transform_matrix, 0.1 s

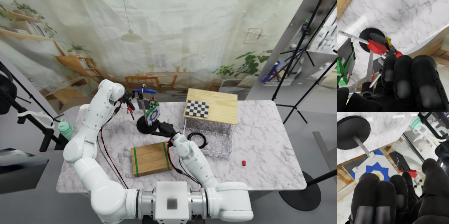R 454 108 246, -2 100 -8, -100 -2 -1, 31, tips -1 -123 193, 17 -154 191, 11 -119 114, 15 -111 103, 21 -115 96. L 566 263 358, -32 -4 -95, 94 11 -33, 90, tips -76 97 199, -65 211 195, -11 118 119, -7 115 105, 2 117 92. Camera -119 -7 1290, 56 2 -83, -1 -100 -3
right matrix: 0.008 -1.000 -0.023 0.454 -0.083 -0.023 0.996 0.108 -0.997 -0.006 -0.083 0.246; gripper: 0.031; thumb: -0.001 -0.123 0.193; index: 0.017 -0.154 0.191; middle: 0.011 -0.119 0.114; ring: 0.015 -0.111 0.103; little: 0.021 -0.115 0.096
left matrix: -0.114 0.939 -0.324 0.566 0.993 0.107 -0.039 0.263 -0.002 -0.326 -0.945 0.358; gripper: 0.090; thumb: -0.076 0.097 0.199; index: -0.065 0.211 0.195; middle: -0.011 0.118 0.119; ring: -0.007 0.115 0.105; little: 0.002 0.117 0.092

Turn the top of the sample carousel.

right matrix: 0.009 -1.000 -0.023 0.454 -0.083 -0.024 0.996 0.108 -0.996 -0.007 -0.084 0.246; gripper: 0.030; index: 0.017 -0.154 0.192
left matrix: -0.113 0.938 -0.328 0.556 0.993 0.111 -0.028 0.262 0.010 -0.329 -0.944 0.357; gripper: 0.091; thumb: -0.075 0.098 0.199; index: -0.065 0.211 0.196
